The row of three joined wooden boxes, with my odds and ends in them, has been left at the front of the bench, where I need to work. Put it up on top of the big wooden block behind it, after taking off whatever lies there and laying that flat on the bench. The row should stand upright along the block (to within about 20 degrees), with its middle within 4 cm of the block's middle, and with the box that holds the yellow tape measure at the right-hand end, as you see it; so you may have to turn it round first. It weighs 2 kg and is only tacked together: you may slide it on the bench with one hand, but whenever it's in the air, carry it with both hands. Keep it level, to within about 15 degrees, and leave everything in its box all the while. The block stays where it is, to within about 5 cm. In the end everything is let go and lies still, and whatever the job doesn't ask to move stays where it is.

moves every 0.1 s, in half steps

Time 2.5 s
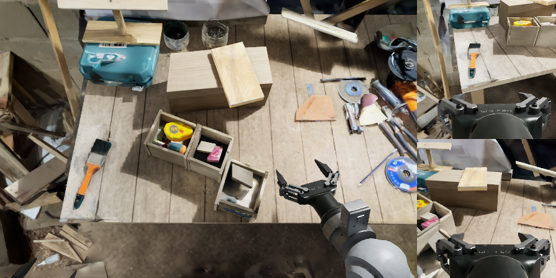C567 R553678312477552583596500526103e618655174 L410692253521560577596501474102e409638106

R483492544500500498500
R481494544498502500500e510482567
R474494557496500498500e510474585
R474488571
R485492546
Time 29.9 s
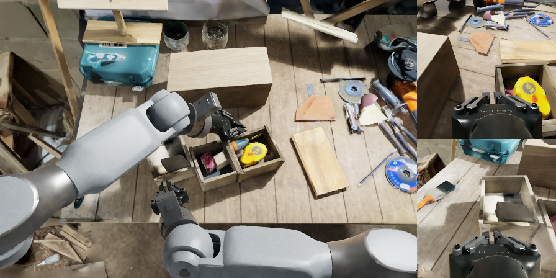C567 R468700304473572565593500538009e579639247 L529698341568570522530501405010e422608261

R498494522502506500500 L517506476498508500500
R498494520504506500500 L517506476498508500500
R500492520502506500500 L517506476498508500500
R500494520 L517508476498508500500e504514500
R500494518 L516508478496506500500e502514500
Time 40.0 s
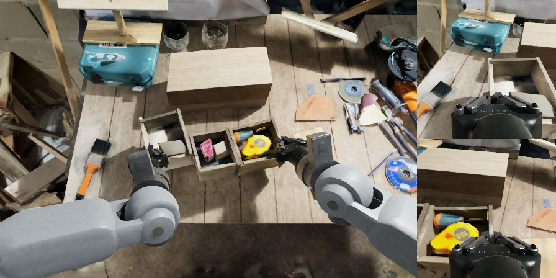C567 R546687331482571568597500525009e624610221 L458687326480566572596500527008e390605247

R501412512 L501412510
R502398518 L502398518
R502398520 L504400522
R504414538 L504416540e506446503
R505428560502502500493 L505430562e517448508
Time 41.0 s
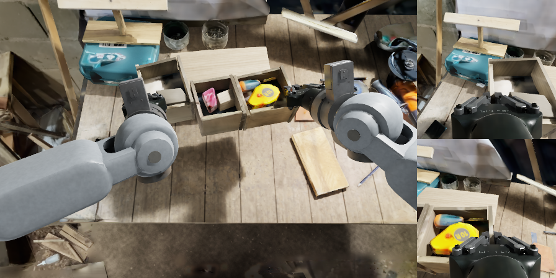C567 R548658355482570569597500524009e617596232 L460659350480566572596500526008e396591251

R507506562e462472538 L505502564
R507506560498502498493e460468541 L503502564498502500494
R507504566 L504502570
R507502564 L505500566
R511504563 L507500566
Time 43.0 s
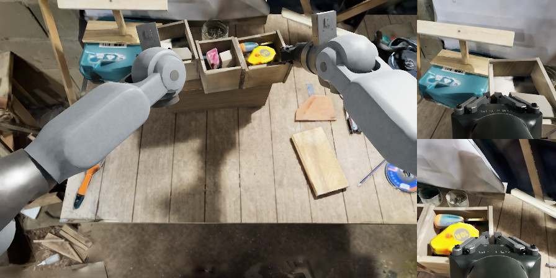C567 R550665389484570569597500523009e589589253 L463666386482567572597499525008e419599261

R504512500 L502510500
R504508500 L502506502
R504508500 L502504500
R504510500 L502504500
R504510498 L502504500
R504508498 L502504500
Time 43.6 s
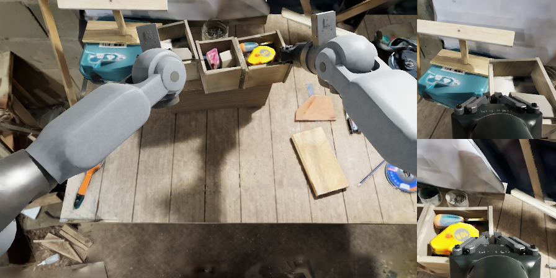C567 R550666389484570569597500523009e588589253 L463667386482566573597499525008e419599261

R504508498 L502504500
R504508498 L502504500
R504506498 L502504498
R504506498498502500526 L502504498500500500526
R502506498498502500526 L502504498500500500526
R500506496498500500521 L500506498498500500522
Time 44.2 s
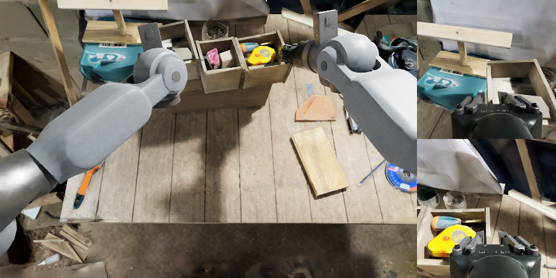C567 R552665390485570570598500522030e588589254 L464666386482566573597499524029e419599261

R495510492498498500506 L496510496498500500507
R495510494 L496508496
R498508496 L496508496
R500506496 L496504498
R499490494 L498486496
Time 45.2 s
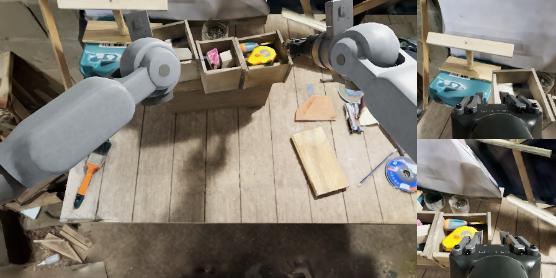C567 R552652381484570569598500522033e597580247 L461652378481566573597499525032e411593258

R505482441e540460461 L497486440e454512483
R507488441 L499490440
R511490432 L494490432
R511494436 L493492438
R506494445 L498494446
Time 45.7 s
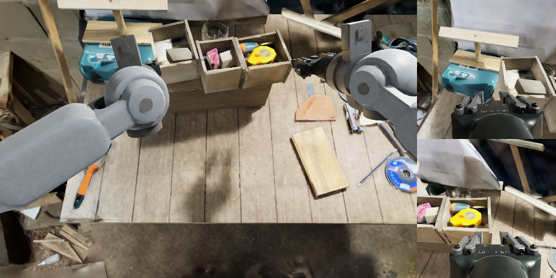C567 R556650366484571569598500522033e608574237 L458651363482566573597499525032e399594253

R505494451 L499494452
R507492459e519476470 L495494458
R506494467e511474477 L498492466
R505494473 L497494472
R504496481 L498494480
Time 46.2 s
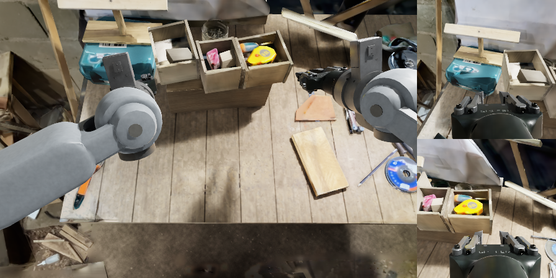C567 R557649357484571569597500523033e612570230 L456650354482566573597499524032e393593249

R502496486 L500496484e495478494
R503496488 L499496488e498472496
R503496488e497478490 L495496489
R503496490e495476492 L494500487
R503494490 L496500486
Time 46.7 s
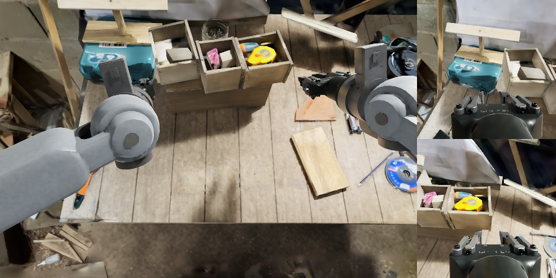C567 R558649354484571569597500522033e613567228 L456650351483566573597499524032e391590248

R501496490 L497500488
R501496492 L497500492e502476498
R502496498 L498500496e504476500
R500496502e494488501 L498496500
R502496502e494488501
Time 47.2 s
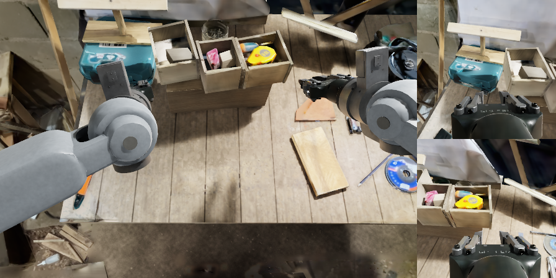C567 R558649352484571569597500522033e614566227 L455649350482566573597499524032e391587247

R500496502
R500496502
hold
hold
hold
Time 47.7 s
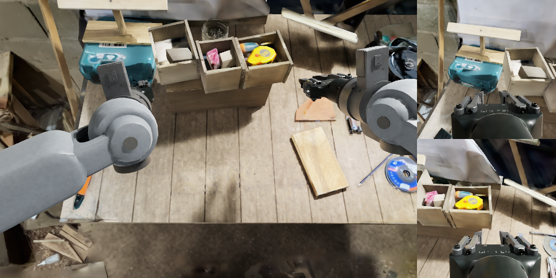C567 R558649353484571569597500522033e613566227 L455649350482566573597499524032e391587247

hold
hold
hold
hold
hold
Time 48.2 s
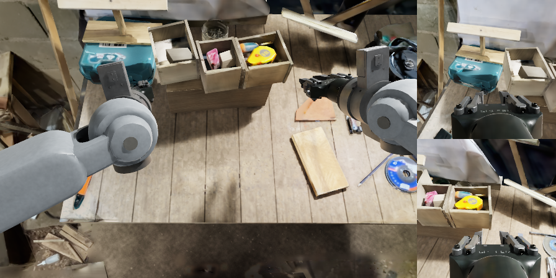C567 R558649353484570569597500522033e613566227 L455649350482566573597499524032e391587247

hold
hold
hold
hold
hold
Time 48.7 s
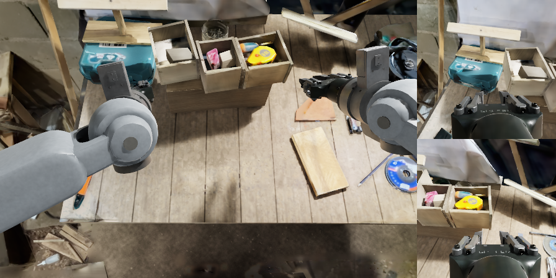C567 R558649353484570569597500522033e613566227 L455649350482566573597499524032e391587247

done
